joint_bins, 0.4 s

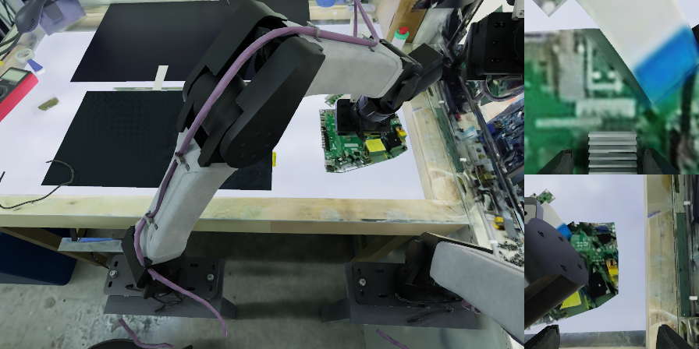R joints -14 62 72 -66 -8 -11, 259 -261 269, 56 0 -83, 0 -100 -1, 45. L joints -55 130 101 -47 -21 -53, 329 -146 46, 42 2 -91, 1 -100 -2, 33. Camera -77 18 549, 49 5 -87, 4 -100 -4

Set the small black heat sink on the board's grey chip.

128 128 128 128 128 128 128 128 122 132 119 128 128 116
